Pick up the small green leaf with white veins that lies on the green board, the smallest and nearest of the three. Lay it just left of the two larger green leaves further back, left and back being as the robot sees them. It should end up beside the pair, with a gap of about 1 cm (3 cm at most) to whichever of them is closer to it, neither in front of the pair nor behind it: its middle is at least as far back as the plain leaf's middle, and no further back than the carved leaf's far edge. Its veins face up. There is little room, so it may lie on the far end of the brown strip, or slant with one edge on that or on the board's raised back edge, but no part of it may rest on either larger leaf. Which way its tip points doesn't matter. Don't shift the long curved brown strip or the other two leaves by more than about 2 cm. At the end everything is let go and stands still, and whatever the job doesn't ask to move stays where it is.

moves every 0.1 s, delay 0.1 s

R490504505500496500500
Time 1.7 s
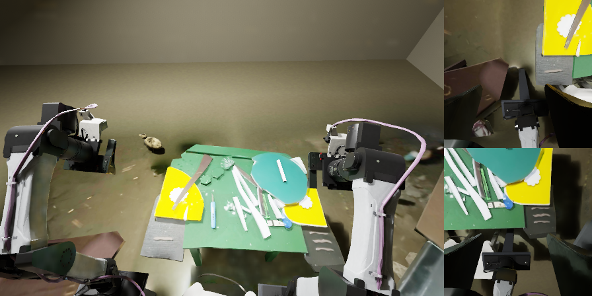C550 R582641334506588548600496496087 L406638344509590543599495489087

R479508510501492501500
R462515519502485502500
R450519524503481502500
R438523527503477503495
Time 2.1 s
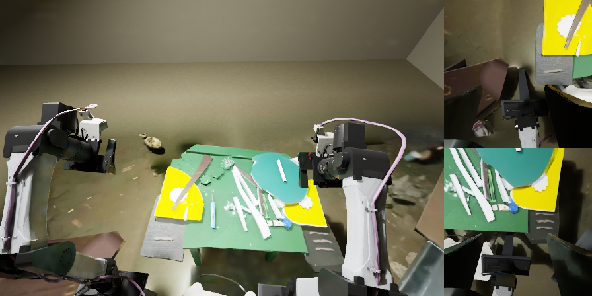C550 R572647340499587549599495510087 L406638344509590543599495489087

R432526528503475504495
R431531529502474505495
R431534529500474505500
R431536528500473504500
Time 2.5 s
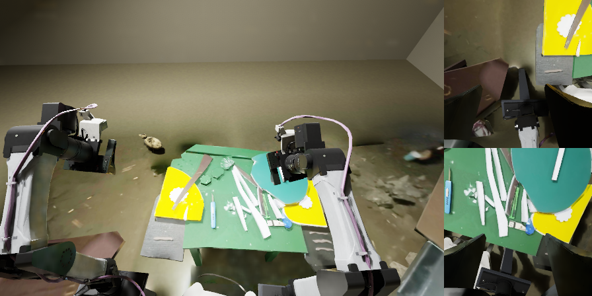C550 R550656350483585551593497536081 L406638344509590543599495489087

R431536528501472504500
R431537526501471504495
R431539526501470504495
R432541525501469504495
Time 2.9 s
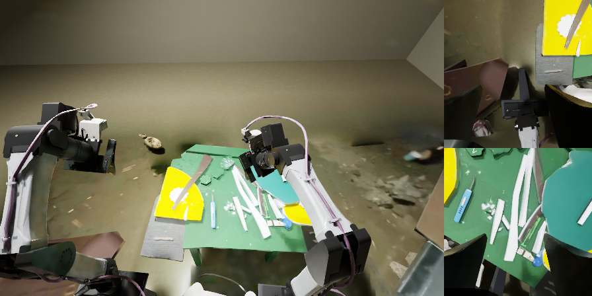C550 R528669361467583545579498561076 L406638344509590543599495489087

R432539526502469505500
R432534528504469506500
R432530531506469507500
R435529528506469507500
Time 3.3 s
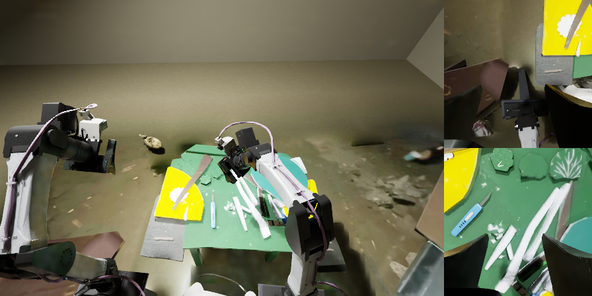C550 R508687368454583531558501582074 L406638344509590543599495489087

R439530526506470507500
R447527522506473507494
R452524520506476507494
R461516516506480507500
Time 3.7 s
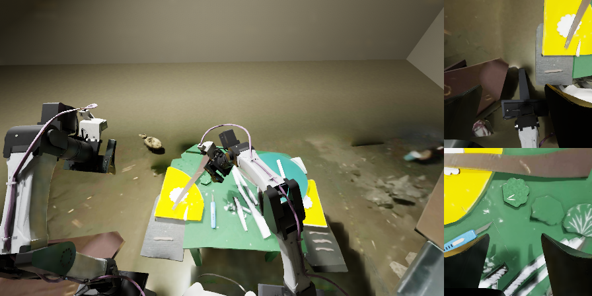C550 R493701375445581520535501594068 L406638344509590543599495489087

R467511512505483507500
R475505507504487506500
R479501505503490505500
R484497502502493504500
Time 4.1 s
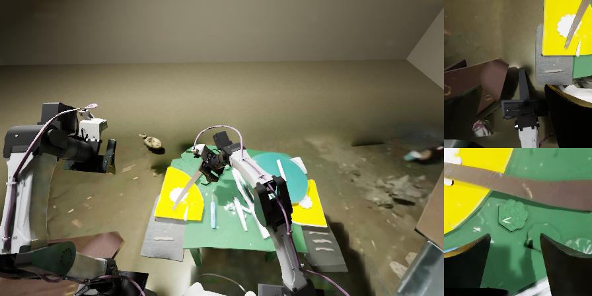C550 R487706378441579515523498597068 L406638344509590543599495489087

R487495501501495504500
R489494499500496504500
R490495500500496504500
R490496500500497503500
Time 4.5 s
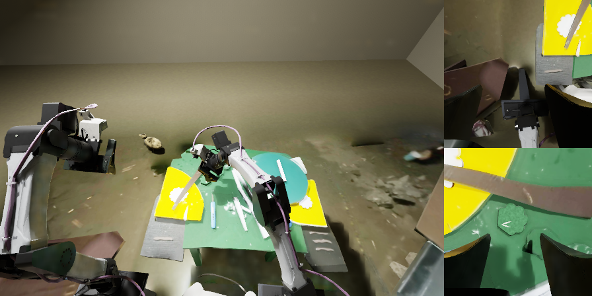C550 R486706378440578515521498598068 L406638344509590543599495489087

R491496500500497503500
R492497499500498503500
R494497499
R497498499
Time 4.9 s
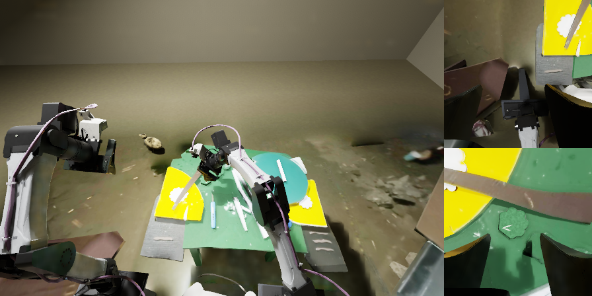C550 R484705378438577513519499598068 L406638344509590543599495489087

R498498501
hold
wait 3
R496510501
R493518500
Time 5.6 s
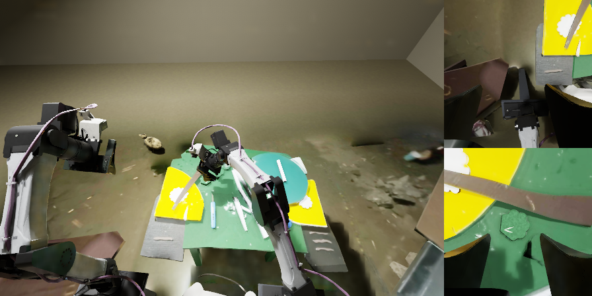C550 R483705379436576514518497598068 L406638344509590543599495489087

R493523496
R497529492496500497500
R501530492495501496500
R504529493495502497500
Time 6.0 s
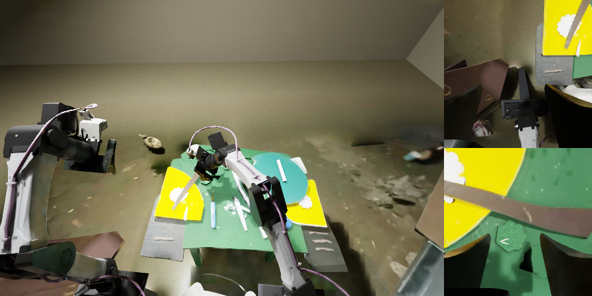C550 R479709380435575514517495599068 L406638344509590543599495489087

R505525494496502497500
R505522493496502497500
R505522494496502497500
R505523493496502497500
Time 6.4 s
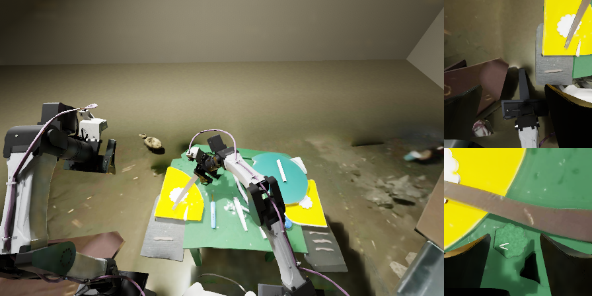C550 R479712380435574515517495598068 L406638344509590543599495489087

R505524493496502497500
R505521492495502496500
R506517492495502496500
R506514493496502497500
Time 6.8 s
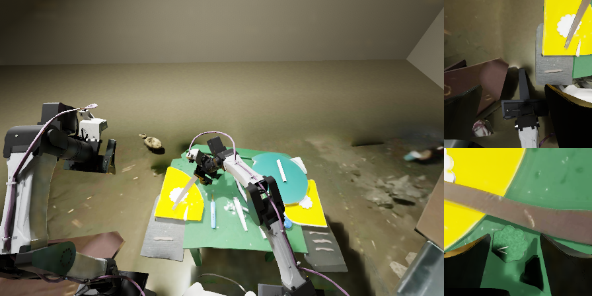C550 R479715380435575514516495599068 L406638344509590543599495489087

R506511494496502497500
R506510494496502497500
R506510494497502497500
R506509494497502497500
R505508495497502497500
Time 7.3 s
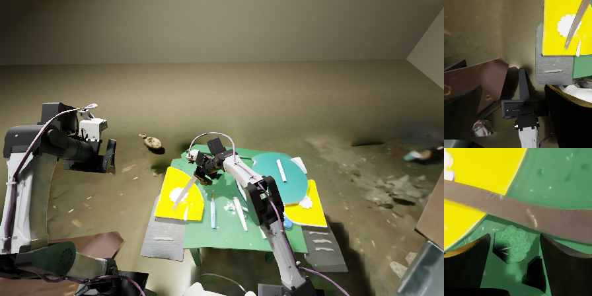C550 R479717379436576513517498598068 L406638344509590543599495489087

R503503498
R502501499
R502501499
R502501499
R502501499
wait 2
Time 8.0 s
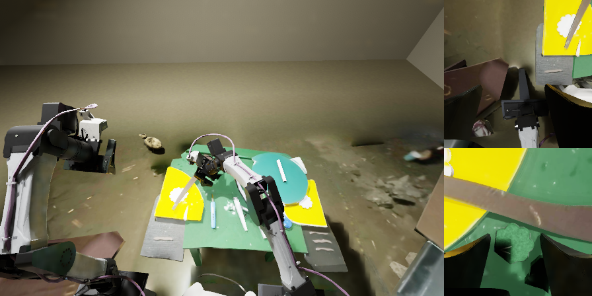C550 R480718378437576513517498598068 L406638344509590543599495489087

hold
hold
hold
R501500500500500500495
R501500500500500500495
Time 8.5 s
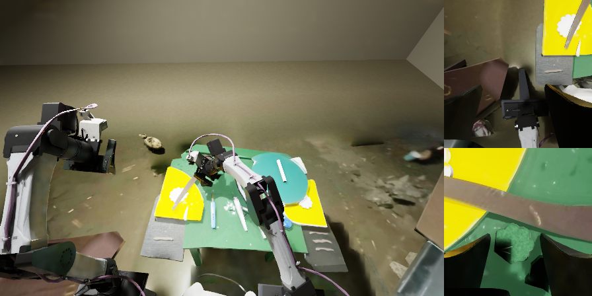C550 R480718379437577514518497598067 L406638344509590543599495489087

R501500500500500500490
R500500500500500501490
R500500499500499501490
R500500498499499501490
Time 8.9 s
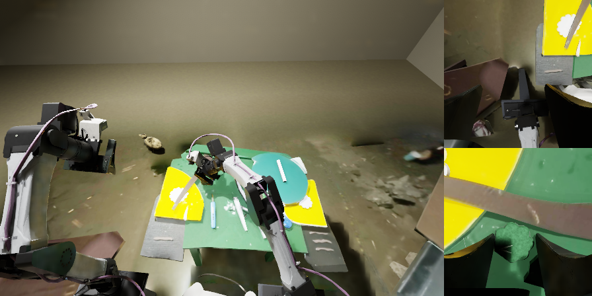C550 R480718379438577515519497598054 L406638344509590543599495489087

R500500498499499501490
R499500498500499501490
R499500498500499501495
R499501497499499501495
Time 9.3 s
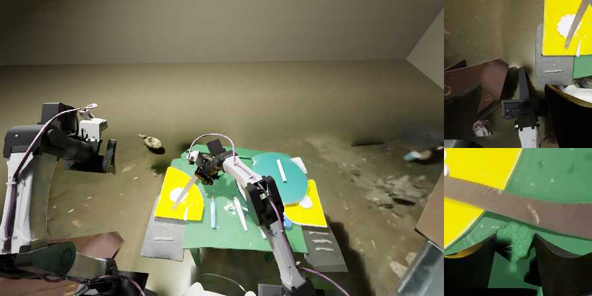C550 R480718379438577514519497598052 L406638344509590543599495489087

R498482501502499503495
R496464504506499504505
R496457510505507506500
R496451518505515507500
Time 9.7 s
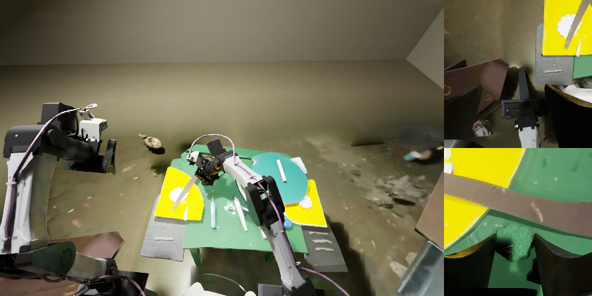C550 R481717377438578513520500598052 L406638344509590543599495489087

R495450529506521508500
R496450537507525507500
R498455541506528507500
R499458547507529507500
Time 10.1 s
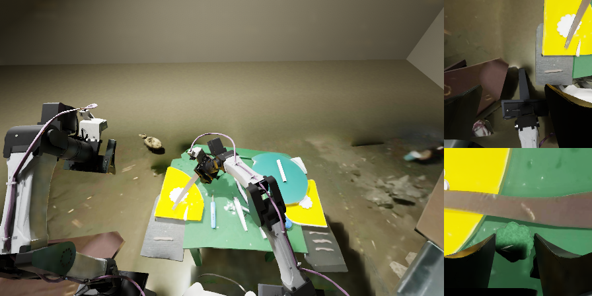C550 R480715381440577522540505592052 L406638344509590543599495489087

R498461551508530507500
R500469552507530507500
R503484548505529506500
R506497543504527504500
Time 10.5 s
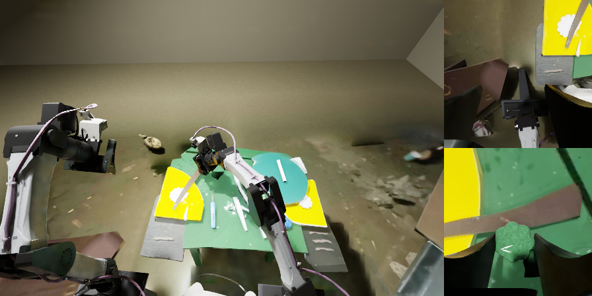C550 R479708392444573539562506578052 L406638344509590543599495489087

R507500537503524503500
R506497531505517502500
R504490527507511502500
R502488524507507501500
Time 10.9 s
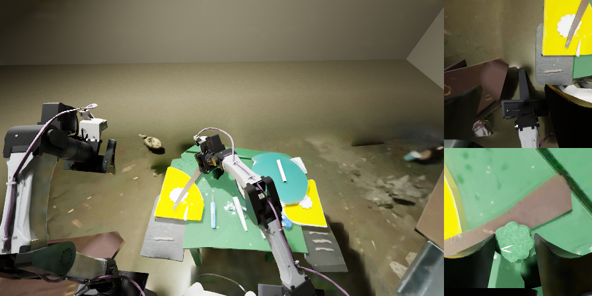C550 R480714396451575545574509567052 L406638344509590543599495489087

R502490522507505501500
R502492521507504500500
R503494520506503500500
R503493520507503500500
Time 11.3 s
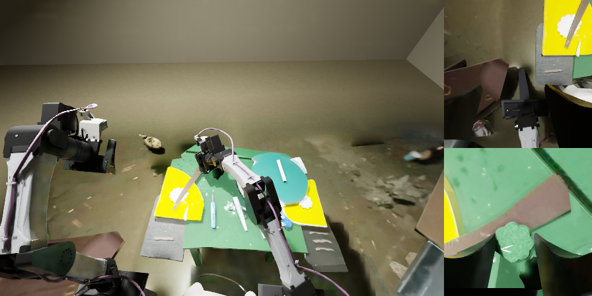C550 R480715397451575545575509566052 L406638344509590543599495489087

R503493519506503500500
R503493518506503500500
R503493518506503500500
R503493518506503500500
R503493518506503500500
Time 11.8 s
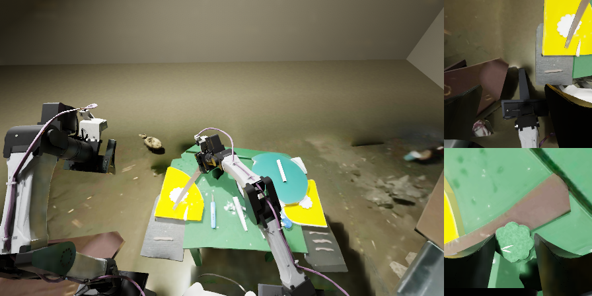C550 R480715397451574545575509565052 L406638344509590543599495489087

R504493516506503500500
R504493513505502500500
R503494508503501500500
R500494504
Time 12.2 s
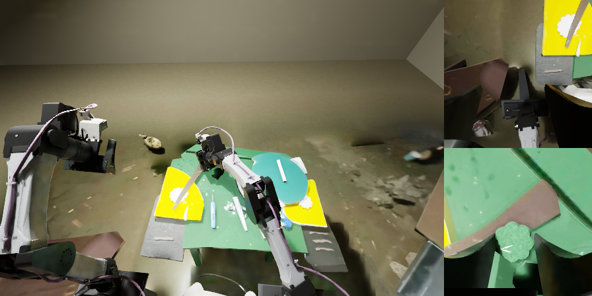C550 R482714401453573550577506563052 L406638344509590543599495489087

R497495501
R497496500
R497496500
R497497499
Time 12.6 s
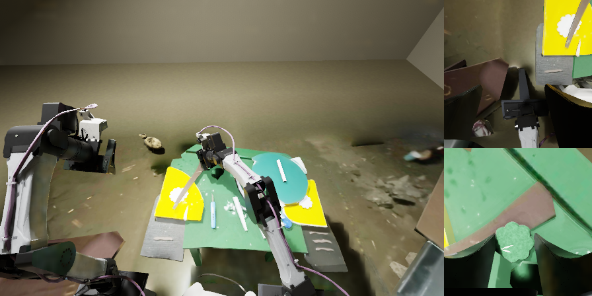C550 R482714402453573550577506563052 L406638344509590543599495489087

R498498499
R498498499
R498499499
R498499499
R498499499
R498499499
hold
R498496499
R498493500501500500500
R495493498501499500500
R494495497
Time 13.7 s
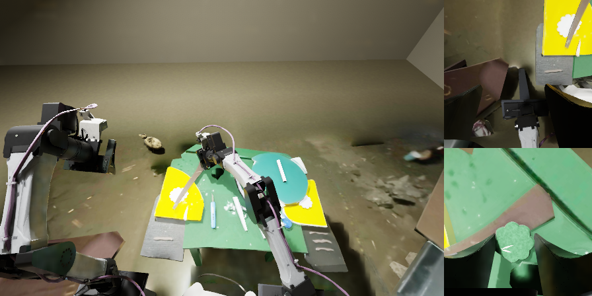C550 R482713402453572551577506563052 L406638344509590543599495489087

R493496495501498500500
R491496493
R492499493
R493503492499498499500
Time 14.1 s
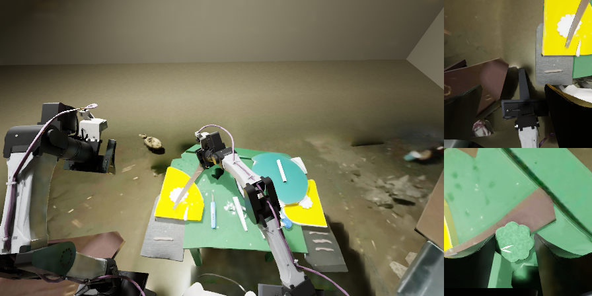C550 R480712402452571551576505565052 L406638344509590543599495489087

R496504493
R498503494
R499503494
R499503494
R499503494
R499503494
R499503494
R499503495
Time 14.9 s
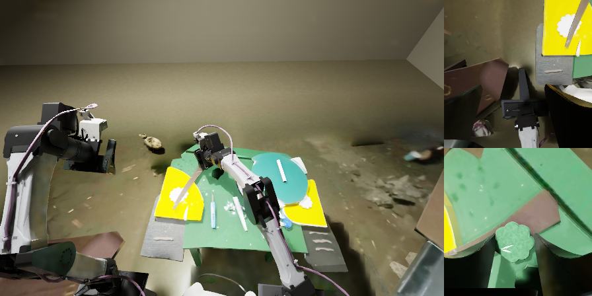C550 R479712401452571551576505565052 L406638344509590543599495489087

R500503497
R502502498
R502502499
R502502499
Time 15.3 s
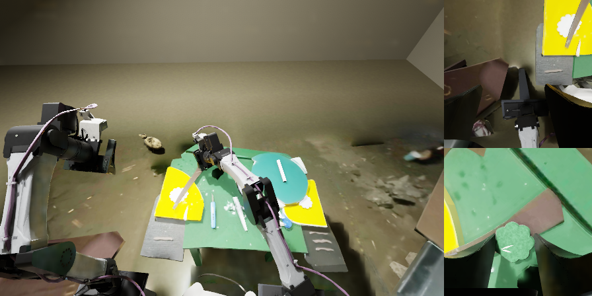C550 R478713400452572550575505566052 L406638344509590543599495489087

R502501499
hold
R501498501
R500496502
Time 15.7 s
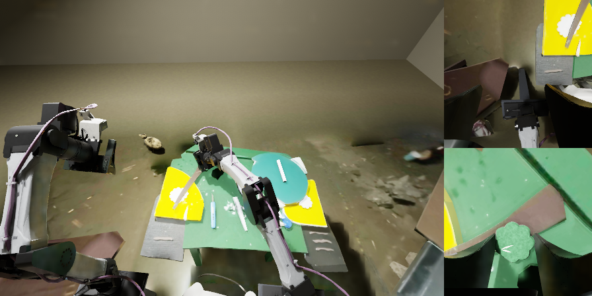C550 R479714400452573549575505566052 L406638344509590543599495489087

R500496502
R500496502
R500496502500501501514
R500496502500501501511
R500496502501501501507
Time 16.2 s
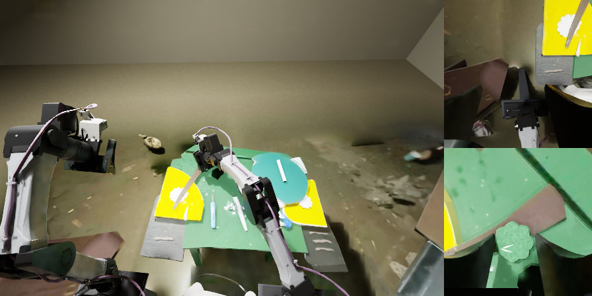C550 R479714399452573549575505566063 L406638344509590543599495489087

R499496502
R499496502
R499496502
R498479503503500502500
R497462505506500504500
R500443501509500506500
R502426496511500507500
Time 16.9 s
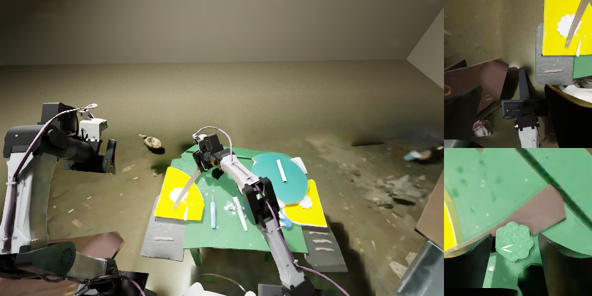C550 R479711400451571550575505566063 L406638344509590543599495489087

R511427482511500507524
R518439471509500506524
R516468474504500502514
R508490485
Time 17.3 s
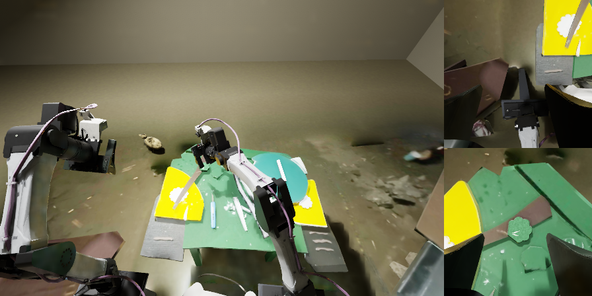C550 R482688393447561559575502566087 L406638344509590543599495489087

R503505494
R503510496
R502506497
R501505497
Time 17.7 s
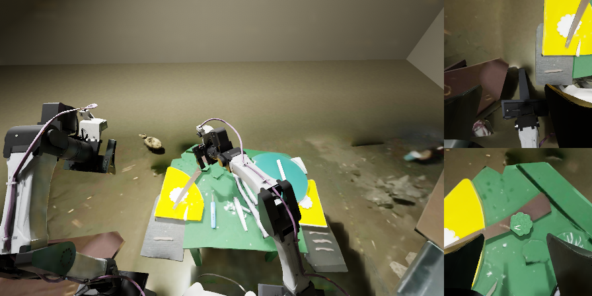C550 R483688392447561559575502566087 L406638344509590543599495489087

R501504498
hold
hold
hold
